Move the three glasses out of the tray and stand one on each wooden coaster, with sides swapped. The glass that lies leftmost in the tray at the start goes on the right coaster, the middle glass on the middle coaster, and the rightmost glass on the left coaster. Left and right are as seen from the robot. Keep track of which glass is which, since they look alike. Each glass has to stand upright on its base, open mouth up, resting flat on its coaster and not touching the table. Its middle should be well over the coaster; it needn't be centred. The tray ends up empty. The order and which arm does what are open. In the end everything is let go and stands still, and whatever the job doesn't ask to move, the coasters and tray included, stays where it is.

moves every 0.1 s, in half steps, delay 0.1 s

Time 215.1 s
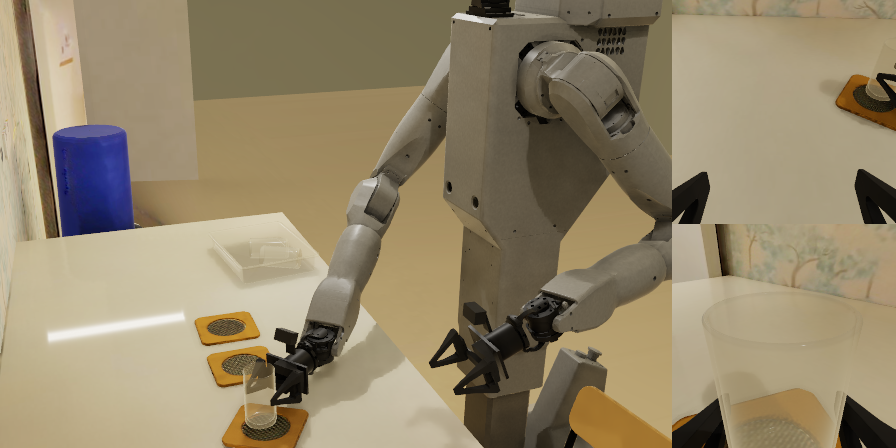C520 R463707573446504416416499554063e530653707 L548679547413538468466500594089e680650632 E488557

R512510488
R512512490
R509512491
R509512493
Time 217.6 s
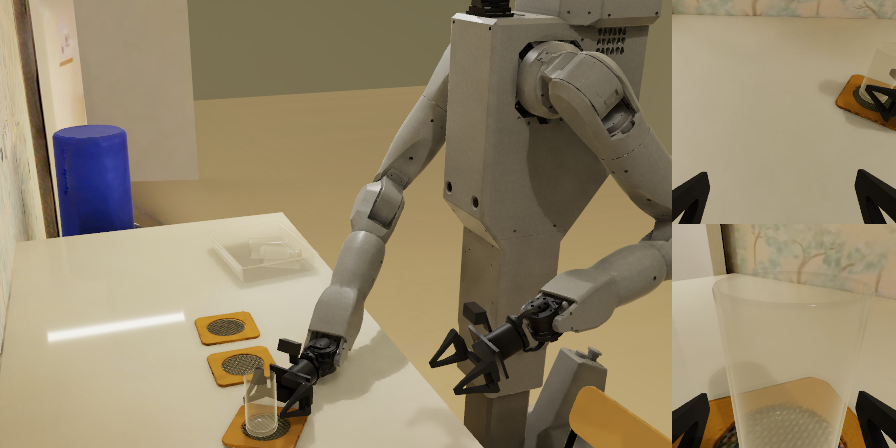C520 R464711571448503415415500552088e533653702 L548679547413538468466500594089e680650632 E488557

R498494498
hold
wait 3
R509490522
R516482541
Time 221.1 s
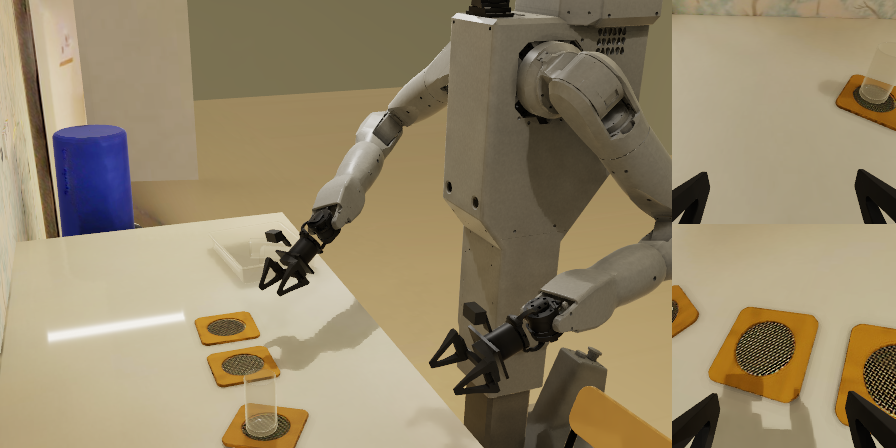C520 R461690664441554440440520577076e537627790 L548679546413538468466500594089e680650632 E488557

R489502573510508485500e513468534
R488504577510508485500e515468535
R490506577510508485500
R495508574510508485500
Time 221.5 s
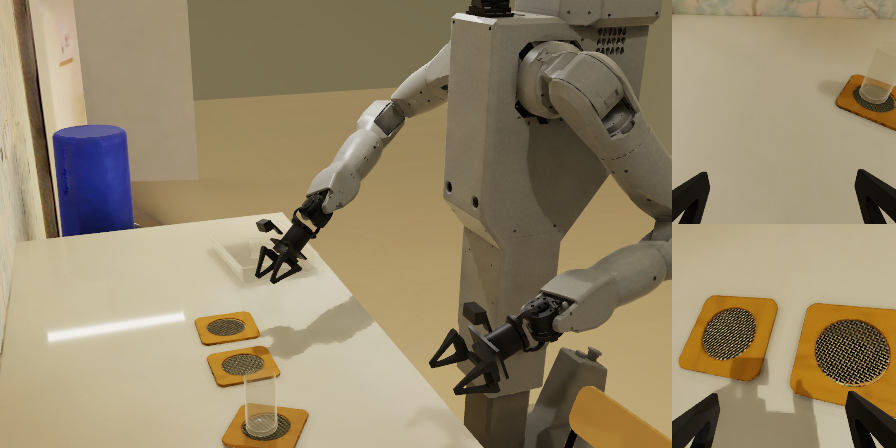C520 R457690680444564448448522583076e539619797 L548679546413538468466500594089e680650632 E488557

R491504575510508485500
R488502577510508485500
R484498577510508487500
R484498577510510485500
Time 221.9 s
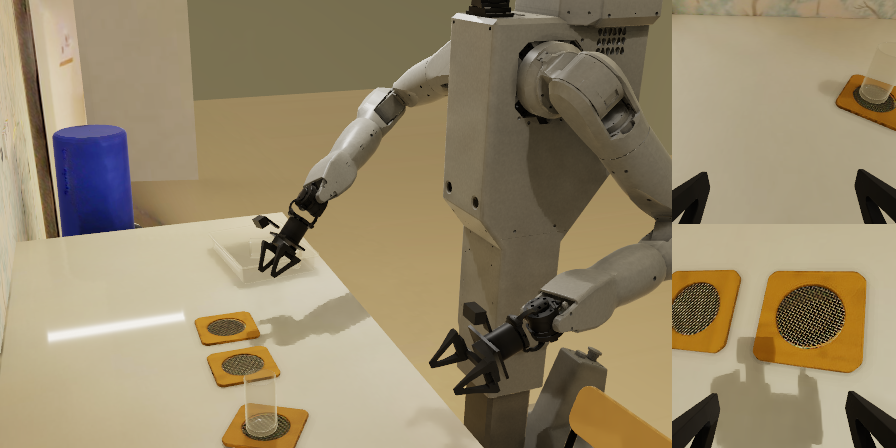C520 R456691694449573455456522587076e539611803 L548679546413538468466500594089e680650632 E488557

R486502579511510483500
R486504577510508485500
R482504580512510488500e507470519
R484502580512510486500e507472517
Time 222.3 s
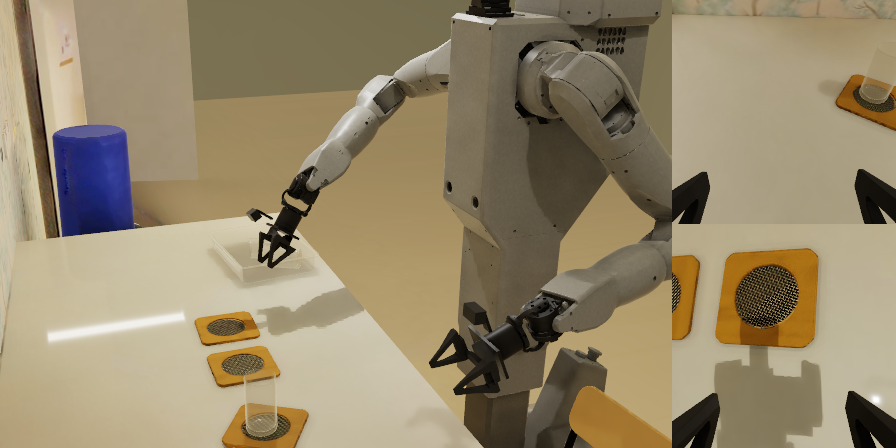C520 R453690708455581463464521591076e539604807 L548679546413538468466500594089e680650632 E488557

R491506575510508485500
R492508580511508483500
R487504583511510483500
R484502578510510485500
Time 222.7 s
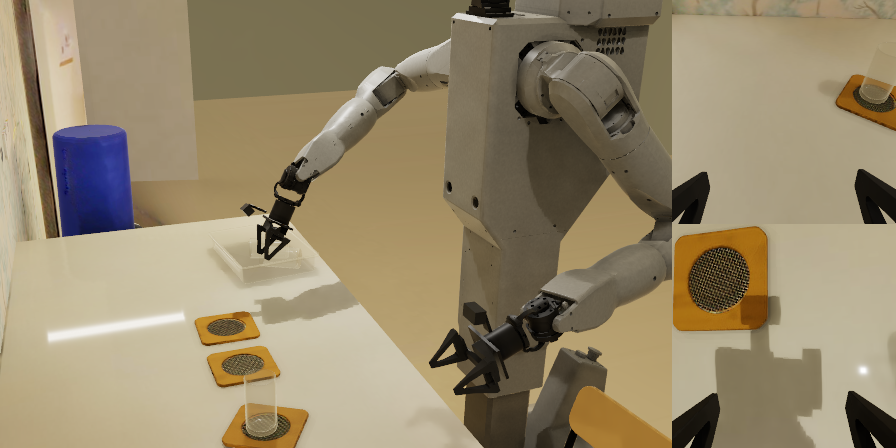C520 R452692722463588471472519594076e540599809 L548679546413538468466500594089e680650632 E488557

R480498576510510487500
R482498578510510487500
R482498576510508487500
R480498578510510487500
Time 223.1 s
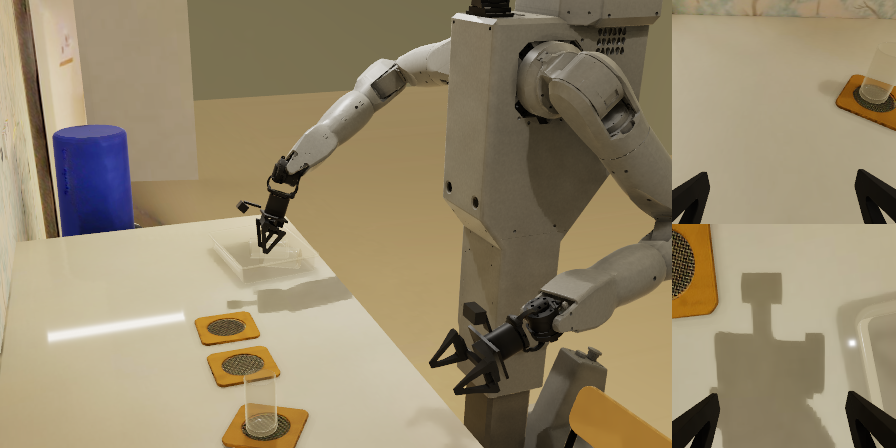C520 R450692736471593478479516596076e540594811 L548679546413538468466500594089e680650632 E488557

R480496578510510485500
R483496574510510485500
R480496576510510487500
R480496576508510487500
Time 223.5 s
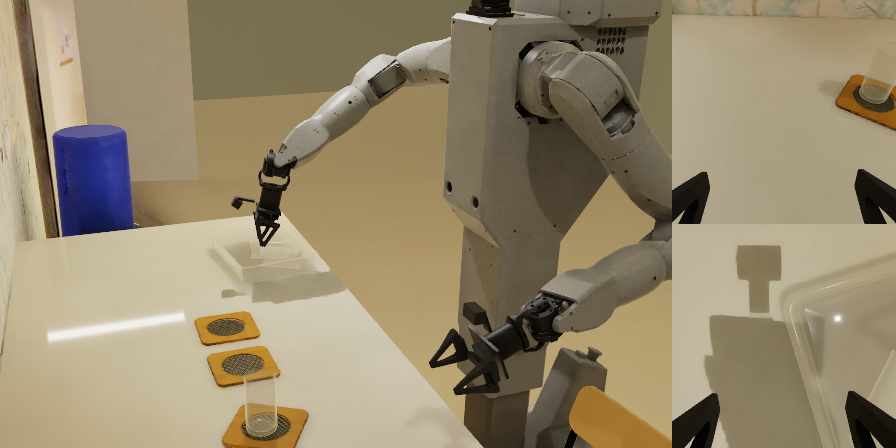C520 R448693749479597485486512598076e539592812 L548679546413538468466500594089e680650632 E488557

R482498576508510485500
R482496576510510485500
R480496576510508487500
R482496568508508489500
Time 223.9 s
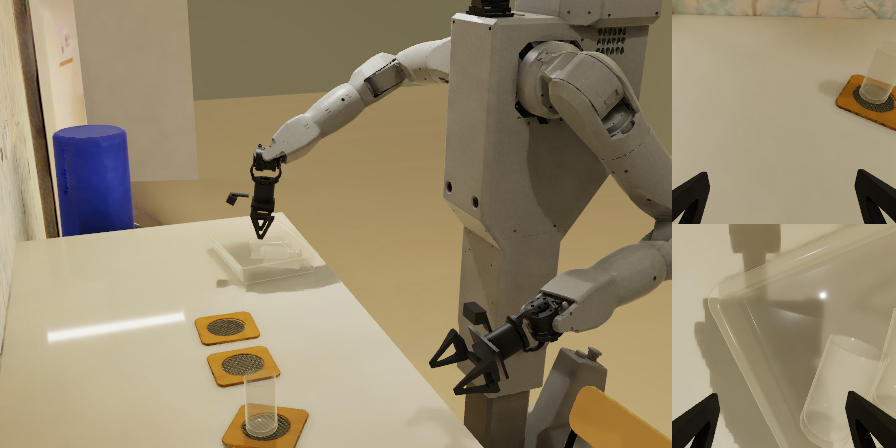C520 R445692766490599494494506600076e538591811 L548679547413538468466500594089e680650632 E488557

R486498563506508489500
R487500561505508491500
R486500554505506493500
R483494548503504496500
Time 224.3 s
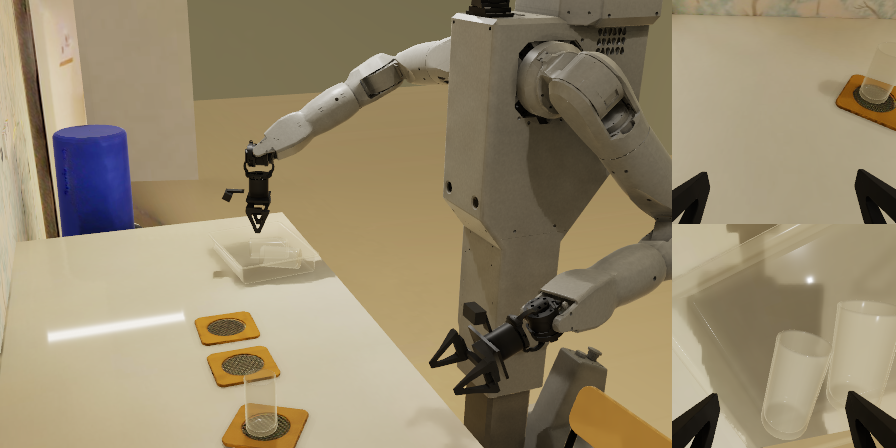C520 R444694777497600498499502600076e536591811 L548679547413538468466500594089e680650632 E488557

R479486547503504496500e474460496
R473482555e472456496
R474484565504504499500e472456496
R475488571503504496500e472454496
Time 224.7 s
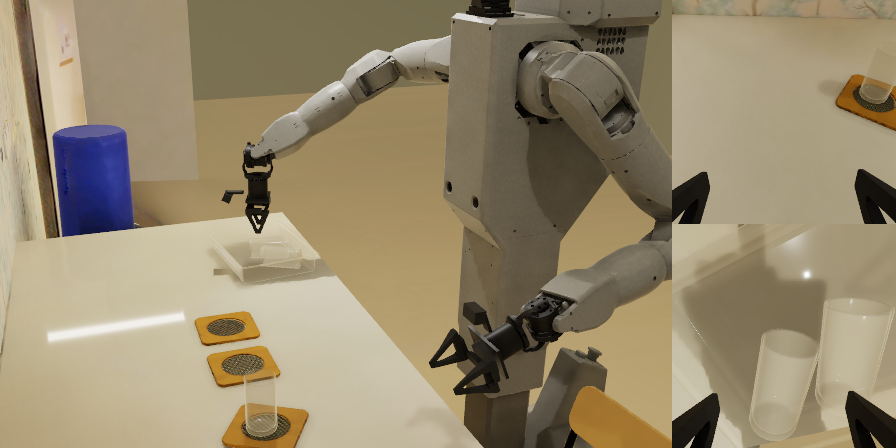C520 R443694780499600498499502600076e534588810 L548679547413538468466500594089e680650632 E488557

R474490575503506496500e471456494
R474492581503506496500e471458494
R475496587504506499500e471462492
R474500593504506499500e473466492
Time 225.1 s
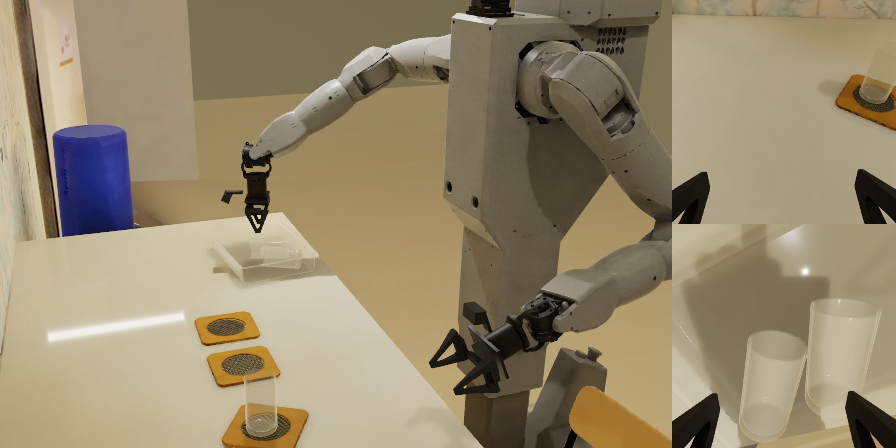C520 R443695783501600498500502600076e532585810 L548679547413538468466500594089e680650632 E488557

R474506593504504499500e475478490
R474514591e477488488
R474520575e480498487
R477520555
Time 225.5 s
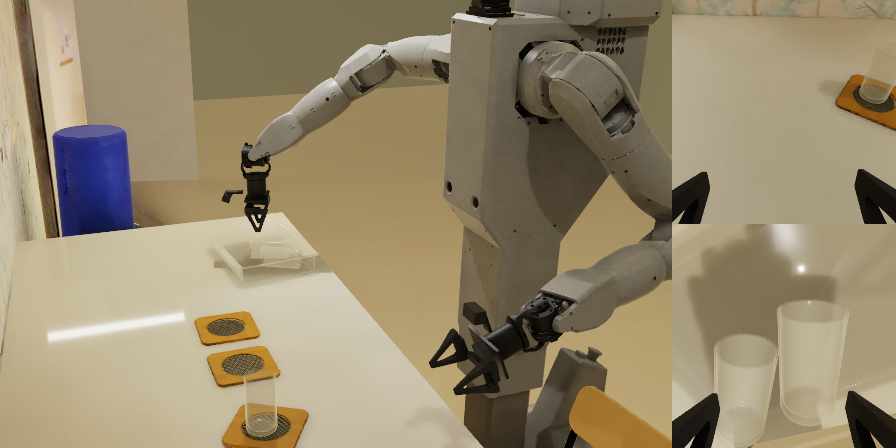C520 R442699794502600499501501600076e530584809 L548679547413538468466500594089e680650632 E488557

R483512520
R491506493
R495510491
R498512498
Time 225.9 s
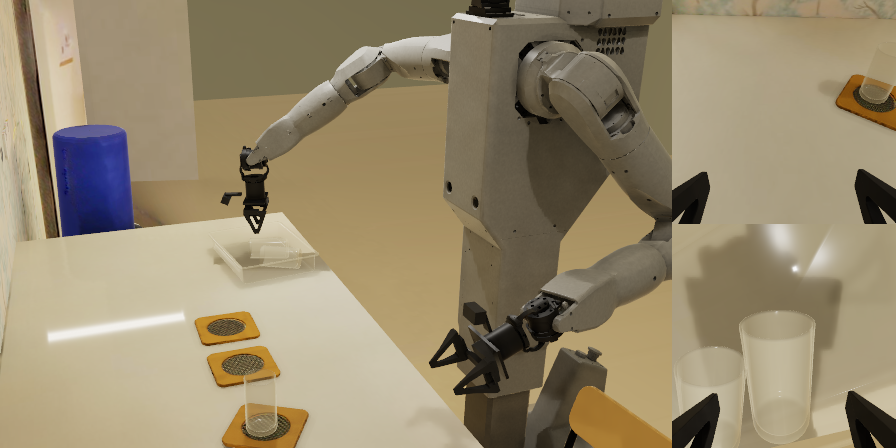C520 R440701796502600500502500600076e528585807 L548679547413538468466500594089e680650632 E488557

R499514506
R501516506
R499512504
R500508502
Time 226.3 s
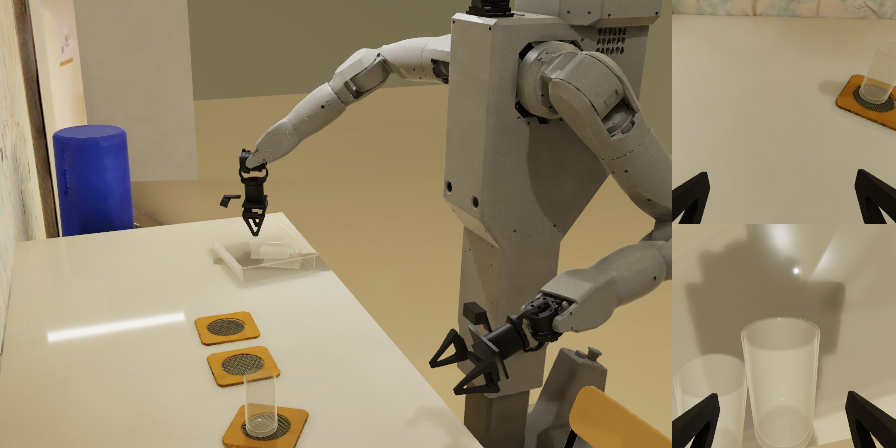C520 R440703796502600499502500600076e527586806 L548679547413538468466500594089e680650632 E488557

R500504502
R501500504
R501500504
R499500504
hold
R501500504
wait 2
R497516504
R495530505500498500500
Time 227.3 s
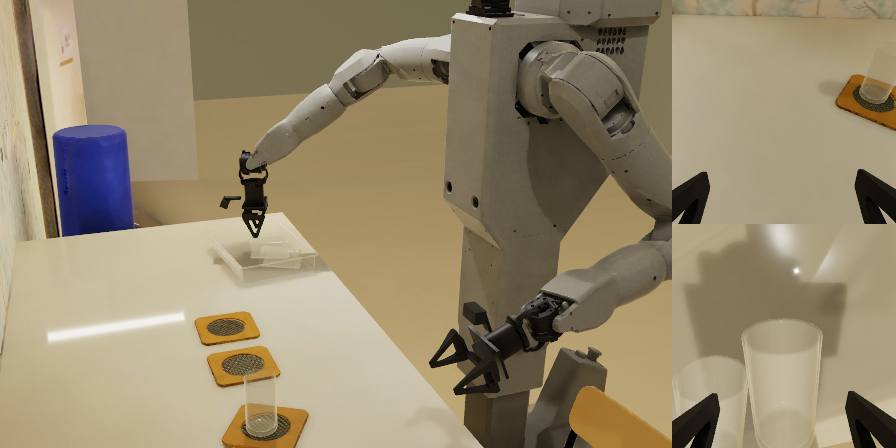C520 R439704796501600500502500600076e526588805 L548679547413538468466500594089e680650632 E488557

R498542502
R501546492
R501542492
R501536496
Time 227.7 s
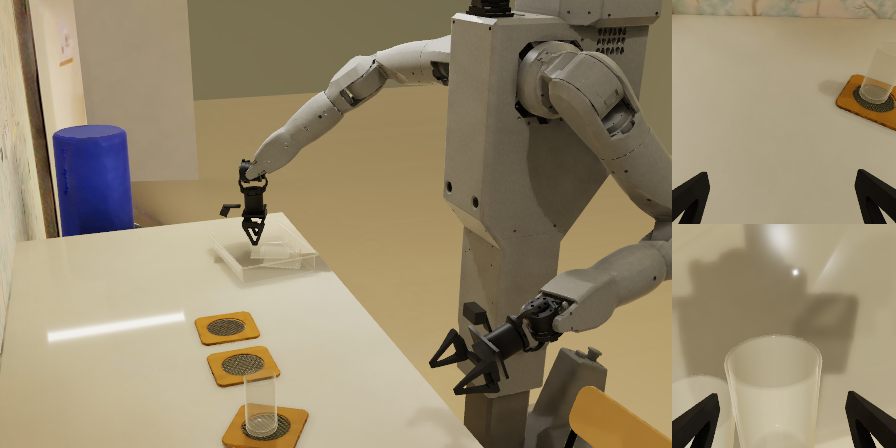C520 R439713797501600500501500600076e524592802 L548679547413538468466500594089e680650632 E488557

R500528498
R502522500e501522492
R500516498e503518494
R508518499
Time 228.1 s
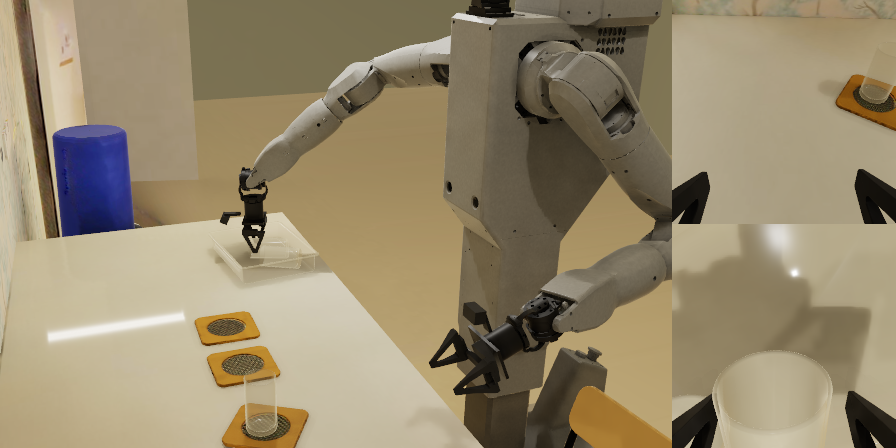C520 R438717797501600500501500600076e523595800 L548679547413538468466500594089e680650632 E488557

R508512501
R502506498
R500504500
R500506500
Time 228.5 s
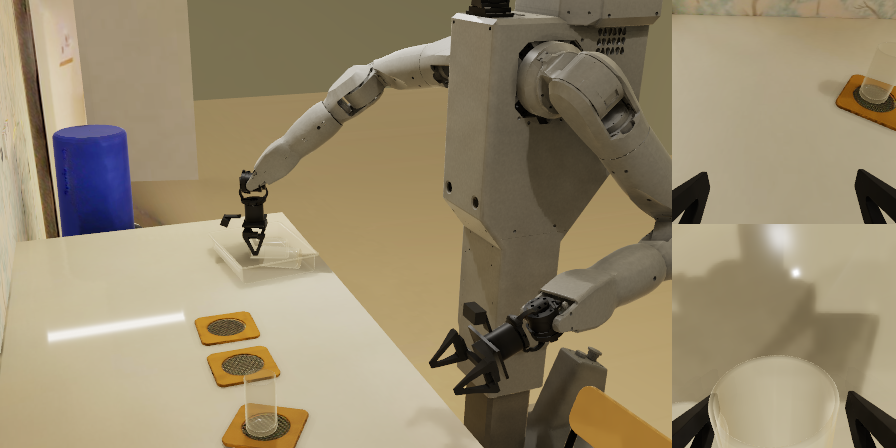C520 R439719797501600500501500600076e523596800 L548679547413538468466500594089e680650632 E488557

R500504498500498500474
R503502496500498500474
R502500498500500500487
R500500498500500500488
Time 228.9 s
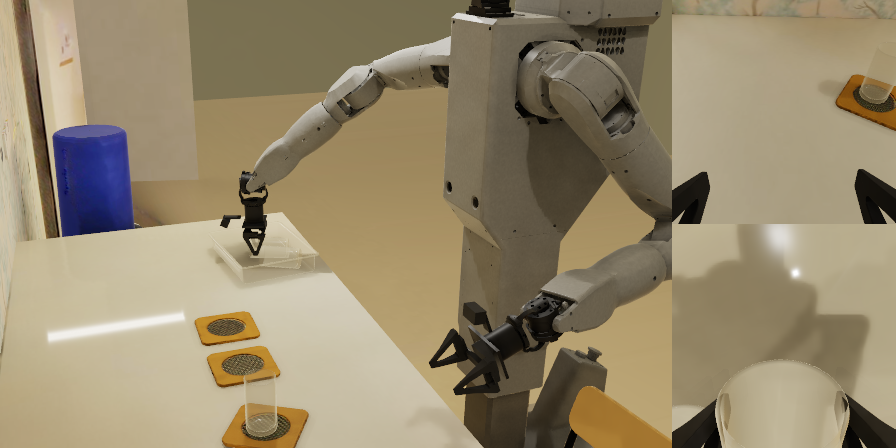C520 R439719797501600500501500600063e523597800 L548679547413538468466500594089e680650632 E488557

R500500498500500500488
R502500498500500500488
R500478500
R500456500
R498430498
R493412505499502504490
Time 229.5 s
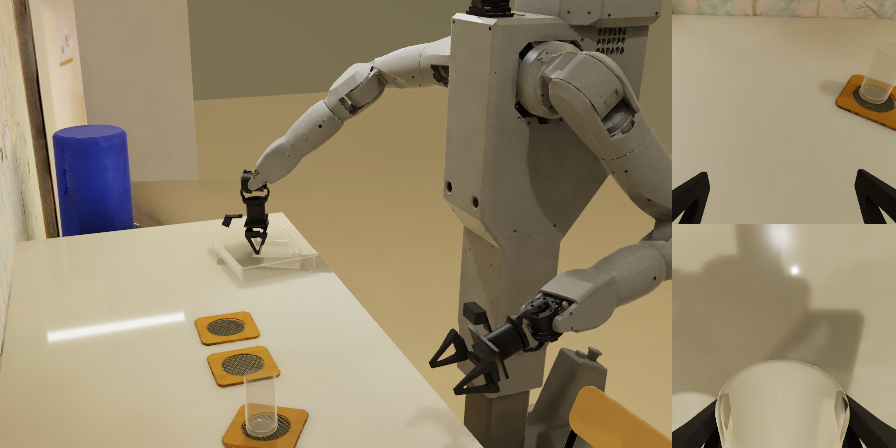C520 R441715796503600501499499600063e525593803 L548679547413538468466500594089e680650632 E488557

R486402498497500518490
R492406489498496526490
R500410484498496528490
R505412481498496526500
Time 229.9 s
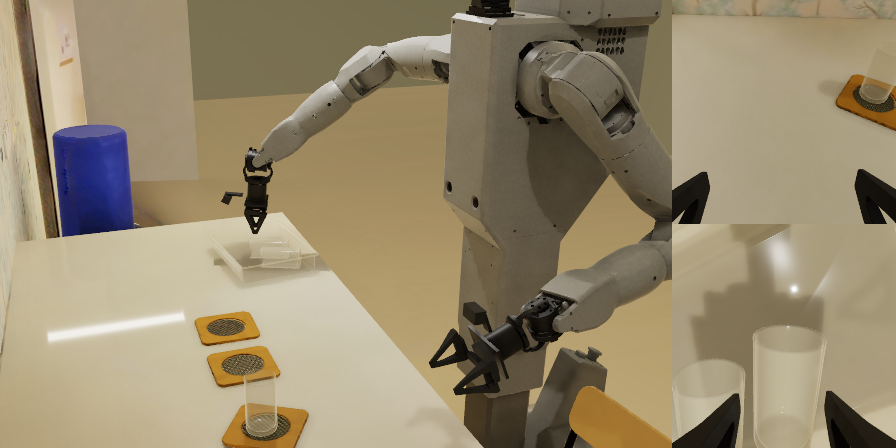C520 R439698794487599500498499600048e532583810 L548679547413538468466500594089e680650632 E488557

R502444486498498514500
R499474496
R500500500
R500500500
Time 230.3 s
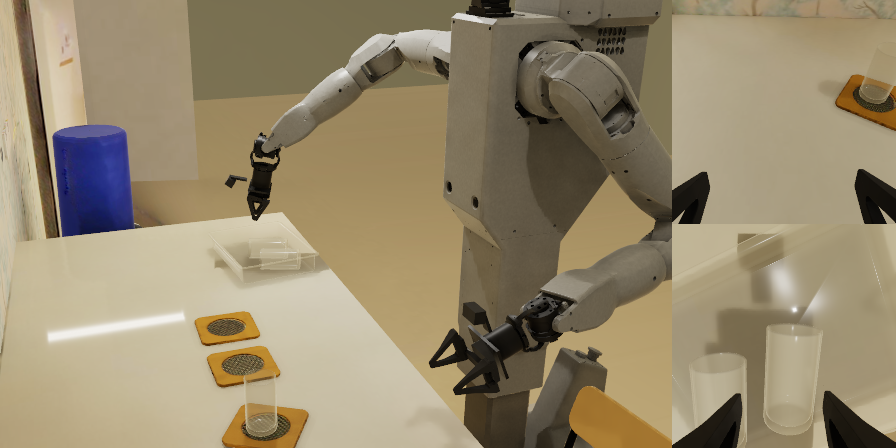C520 R439690793480598500497500600049e538577815 L548679547413538468466500594089e680650632 E488557

hold
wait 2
R511502506501502494524
R523506511500506486524
R528512514501508480513
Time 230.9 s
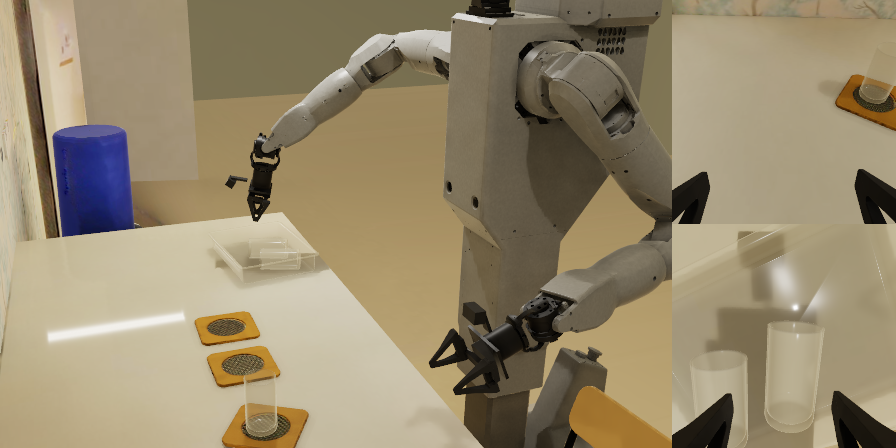C520 R441691793485599499499501600070e537578814 L548679547413538468466500594089e680650632 E488557

R526516514501506480500
R521524507499506480500
R517530505499506480500
R508530501500504488500
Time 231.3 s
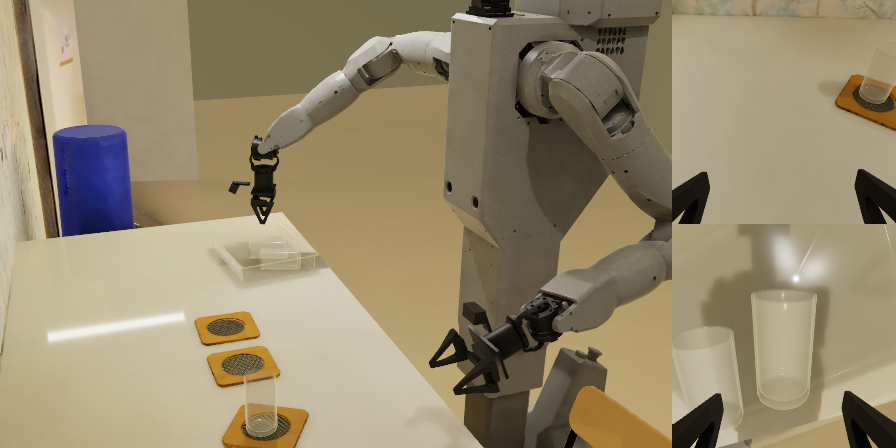C520 R446695796499600500504500600072e535580813 L548679547413538468466500594089e680650632 E488557

R503528494
R503522496
R502512500
R500510500
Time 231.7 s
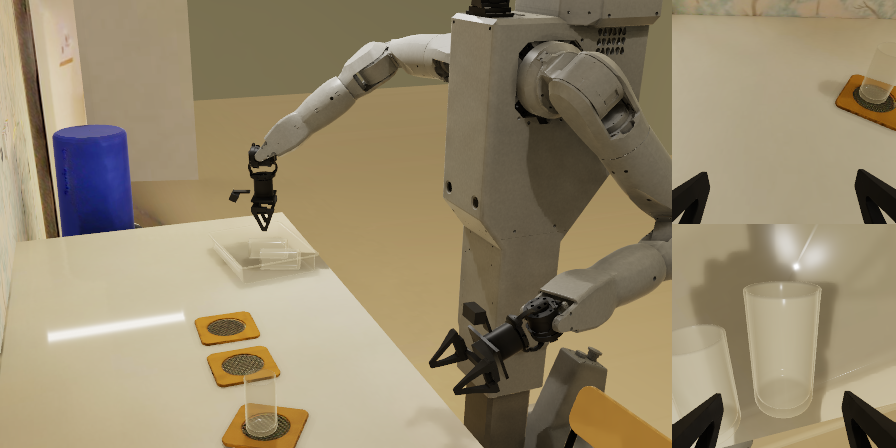C520 R447699796502600500504500600072e533582811 L548679547413538468466500594089e680650632 E488557

R498512500
R500516500
R502516498
R502514498
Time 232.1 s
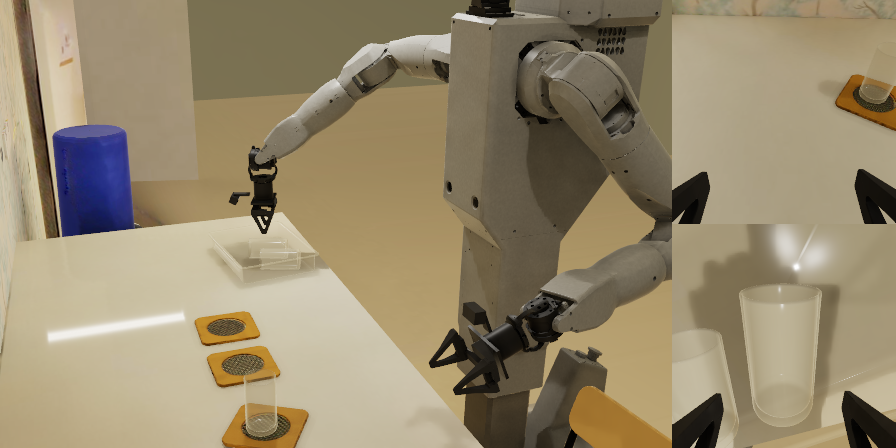C520 R447701796502600500505500600072e532583811 L548679547413538468466500594089e680650632 E488557

R500506500
hold
hold
hold
